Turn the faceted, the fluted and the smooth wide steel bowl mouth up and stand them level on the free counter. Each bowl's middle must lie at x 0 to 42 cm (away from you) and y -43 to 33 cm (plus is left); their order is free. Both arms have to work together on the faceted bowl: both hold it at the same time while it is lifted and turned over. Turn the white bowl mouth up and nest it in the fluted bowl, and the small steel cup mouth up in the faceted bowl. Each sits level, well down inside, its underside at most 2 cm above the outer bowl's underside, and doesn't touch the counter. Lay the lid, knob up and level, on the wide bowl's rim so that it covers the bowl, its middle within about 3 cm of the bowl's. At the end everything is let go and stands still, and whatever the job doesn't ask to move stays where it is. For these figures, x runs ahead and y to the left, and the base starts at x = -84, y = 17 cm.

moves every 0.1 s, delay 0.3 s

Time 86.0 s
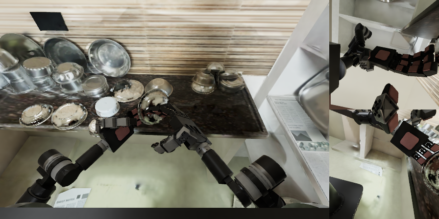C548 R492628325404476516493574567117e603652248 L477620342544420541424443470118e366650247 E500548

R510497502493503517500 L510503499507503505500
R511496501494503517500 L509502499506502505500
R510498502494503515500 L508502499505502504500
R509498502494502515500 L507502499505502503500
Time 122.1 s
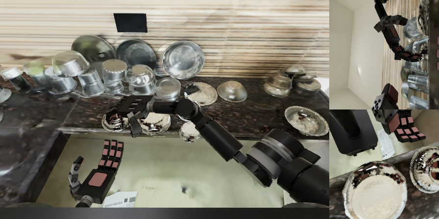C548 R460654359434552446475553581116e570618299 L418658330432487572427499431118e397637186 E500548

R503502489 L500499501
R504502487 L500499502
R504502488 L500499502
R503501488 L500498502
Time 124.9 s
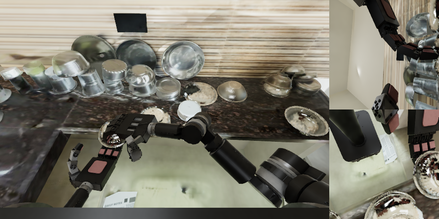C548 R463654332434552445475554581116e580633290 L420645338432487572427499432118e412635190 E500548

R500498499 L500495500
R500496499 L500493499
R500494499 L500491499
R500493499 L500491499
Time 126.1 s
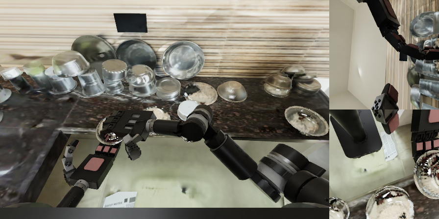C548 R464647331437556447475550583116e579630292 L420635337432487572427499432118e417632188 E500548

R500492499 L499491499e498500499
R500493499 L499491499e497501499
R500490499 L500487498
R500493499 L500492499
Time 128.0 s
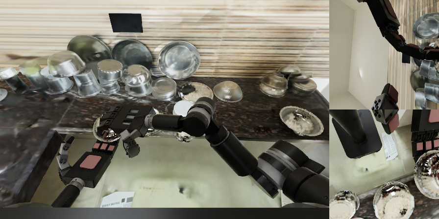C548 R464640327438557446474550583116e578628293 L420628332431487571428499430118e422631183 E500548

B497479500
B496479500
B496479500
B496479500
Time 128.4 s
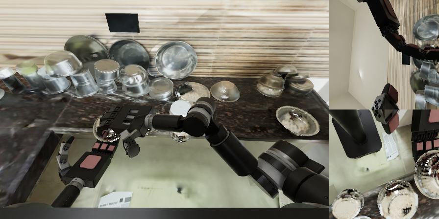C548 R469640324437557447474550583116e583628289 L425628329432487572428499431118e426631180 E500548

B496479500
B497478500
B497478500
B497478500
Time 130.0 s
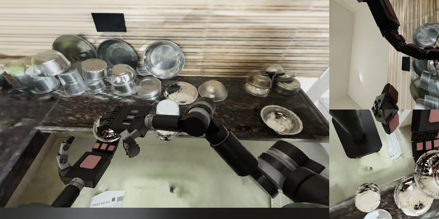C549 R463640324437557447475550583116e577628289 L419628329432487572427499431118e420632180 E500548

B498493500
hold
hold
hold
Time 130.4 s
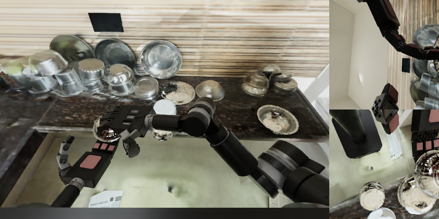C549 R465641327437557447474550583116e579629292 L421629333432487572428499431118e422632184 E500548

hold
R500499499499503501500 L504496502501502505500
R501497497498506502500 L509493505502505510500
R501498497498506502500 L509493505503506510500
R501498498498505502500 L509493504503505510500
R502498497499506502500 L510493504503505511500
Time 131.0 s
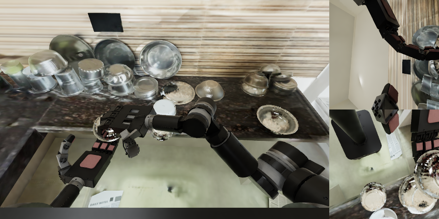C548 R464639328435555448476550583116e578629293 L421627335434483573426496432118e421632186 E500548

R502498497499506502500 L510493504503506510500e484512508
R502498497499505502500e504505496 L511493504503506510500
R503498498499506503500e506505498 L512493503503505510500
R504499499499506503500 L512494503503505510500
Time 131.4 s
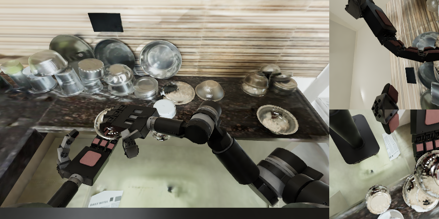C548 R465638327429552453482552584116e578632289 L425624337444470577422487438118e416636188 E500548

R503500499499503501500 L508497502502504506500
R503500499499503501500 L508497502503503505500
R503499499499505503500 L511496502504504508500
R504499498499506503500e507506497 L513495502503505509500
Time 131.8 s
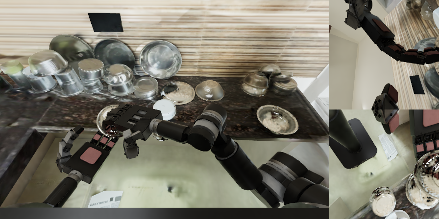C548 R466637326423548458487552584116e579634287 L430621338455460580420478444118e410640192 E500548

R503500498499504502500e508502504 L509497501502504506500
R504500500500503502500 L509497501503503506500
R505500499499505503500 L513497502504504508500e498504506
R505500499499505503500 L514497502504505509500e498504507
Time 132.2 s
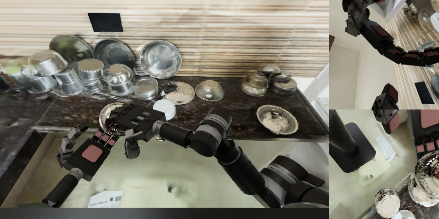C548 R467636326418544463490554584116e580636284 L434619339465452580420472447118e407643195 E500548

R503500499499504502500e505504498 L509498501503503506500
R504500499499504503500e507504499 L510498501503503506500
R506500500499504503500 L513498501504504507500
R506500499498505504500 L514498501504504508500
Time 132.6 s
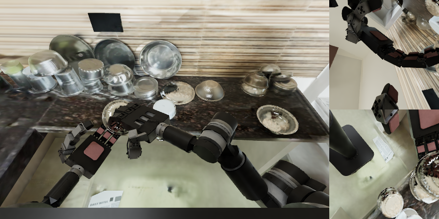C548 R469635326414540468494554584116e581639282 L439618339475444579421465450118e405645198 E500548

R504500499499504504500 L512498500504503507500
R505500499499504503500 L511498500504503506500
R506500499498505504500e506506494 L513499500504504507500
R506500499498505505500e508506494 L514499500504504507500
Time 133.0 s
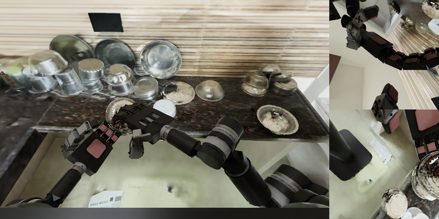C548 R471635325410535473496555583116e583641279 L445617340486438577422459452118e402647201 E500548

R505501500499504503500 L512500500504503506500e500502506
R505500500498504504500 L512500500504503506500e500502505
R506499499497504506500 L513500500504503506500
R507500499497504506500 L514500500505503507500
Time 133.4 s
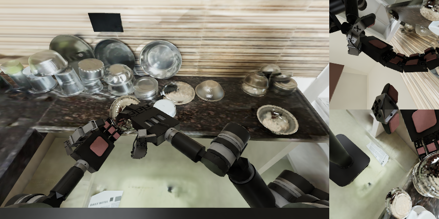C548 R473634325407529478498557582116e585644275 L450617340497432573424454454118e399649204 E500548

R507500500497505506500 L514500500505503507500
R504500500498503504500 L510500500503503505500
R505500499498503504500e506504494 L510501499503502504500
R506499500497504507500e508506490 L512501499505503506500e499502505
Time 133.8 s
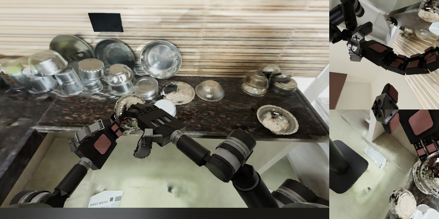C548 R475633325403520483498560580116e587647269 L456617340507427568427450454118e398650207 E500548

R507499500497504507500 L514502499505503507500
R507499500496505507500 L513501500504503506500
R507499500495505508500 L514502499505503506500
R508498499495504510500 L514502499505503506500
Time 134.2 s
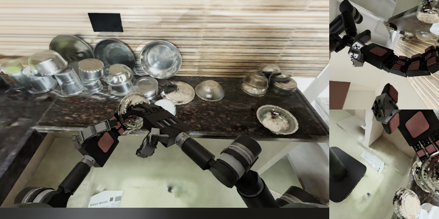C548 R477632325401511488497563578116e589649264 L460617339516424563430446453118e396651210 E500548

R507499500495503509500 L512502499504502505500
R507499500494504509500 L511502499504502505500
R508497501494505512500 L513503499505503506500
R506499500496503508500e506503487 L509502499504502504500
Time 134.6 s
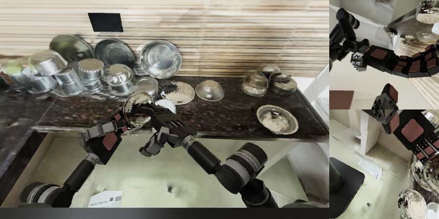C548 R480631325400496494493567574116e591652255 L466618339526422557433443452118e395652214 E500548

R506499500495502508500e506503489 L509503499503502504500
R508495501493503512500 L511503499504502505500
R509496501492503513500 L511503499504502505500
R508497501493503512500 L510503499503502504500
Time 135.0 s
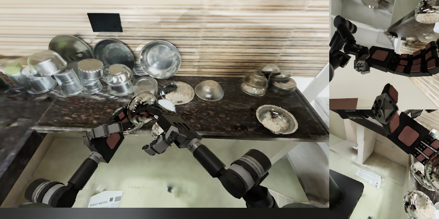C548 R483629325402482500487571569116e593653248 L470618339533421551435441451118e393653217 E500548

R508497501493503513500 L509503499503502504500
R508497501492503514500 L509503499504501504500
R509497502492503514500 L509504499504501504500
R510497502492502515500 L509504499503502504500
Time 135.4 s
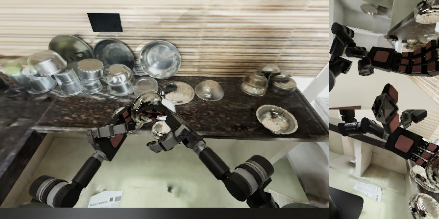C548 R486627326407463507475575562116e595654240 L475619338540421546438440449118e392654220 E500548

R509498502493502513500 L508503499503502504500
R508499502494502511500 L507503499503501503500
R507498501494501511500 L506503499502501502500
R508499501493501511500 L506503499502501503500
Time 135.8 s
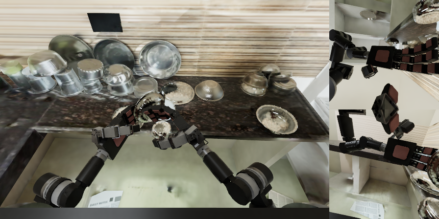C548 R490624327418445516461574554116e597654233 L479620338546421540441439447118e391655222 E500548

R508498502494502512500 L506503499503501503500
R508499502494502512500 L506503499502501502500
R509500502494501512500 L506503499502501503500
R509499502494501512500 L506503499503501503500
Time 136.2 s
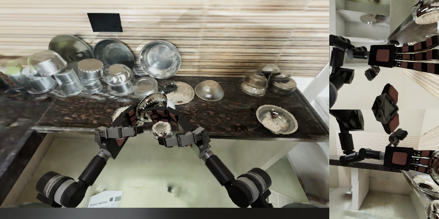C548 R493623327430433524449571548116e598654229 L481621338550421536442439446118e391655224 E500548

R509499502494501511500 L506504500502501503500
R509500502494501511500 L506504500502501503500
R511500502493501514500 L507504499503501503500
R512500502492501516500 L508505499504501503500
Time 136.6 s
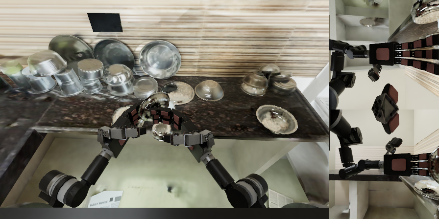C548 R497622328444424531437564543116e599654225 L484622337553422533444439444118e391655226 E500548

R507501501495501509500 L505503499502501502500
R507502501496501508500 L505503499502501503500
R511501502495501513500 L507504499503501503500
R508502502496501509500 L506504500
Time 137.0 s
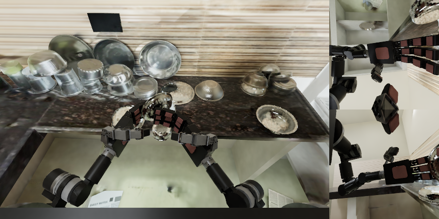C548 R502621329460418540425555538116e601654223 L486624337557423529446439442118e390655227 E500548

R506502501496501507500 L505504499502501502500
R508502501496501510500 L506504499503501503500
R508502501496501509500 L505504499502501503500
R507502501497500507500 L505503499502501503500
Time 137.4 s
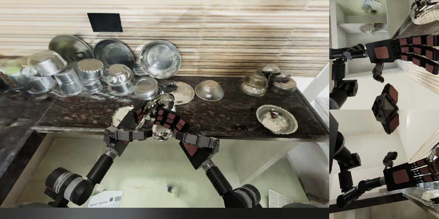C549 R505621327474416547420546538116e599654216 L488625334560424524446439442118e388656228 E500548

R507502501497500507500 L505503500502501502500
R506503501497501506500 L504503500502501502500
R505502500498501506500 L504503499
R505502500498500505500 L504503499501500502500
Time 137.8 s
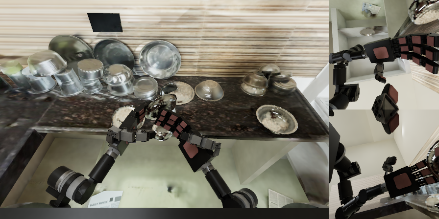C549 R508622327486415551414537536116e600654216 L490626334564426520448439441118e387656230 E500548

R504502501498500504500 L503503499
R504501500499500504500 L503503500501500501500
R504501500499500503500 L503503500502501501500
R503502500499500503500 L503503499
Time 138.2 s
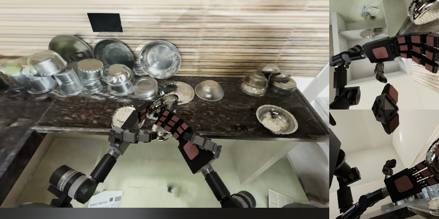C549 R510623328493416554412531536116e601654216 L492627334566427518449439439118e388656231 E500548

R503501500499501503500 L502503499501500501500
R502501500499501502500 L502502500
R502501500499500502500 L502502500501500501500
R502501501499500502500e504501504 L502502500
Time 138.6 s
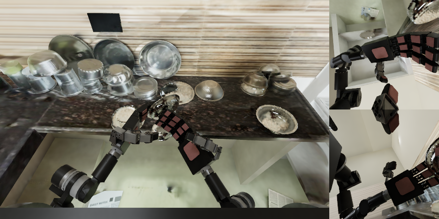C549 R512623328498417556410526536116e602655216 L493628333566427516449440438118e388656231 E500548

R502501501499500502500 L502502499500501501500
R503501500 L502502499
R502501500499500502500 L502502500501500501500
R502501500 L502502500
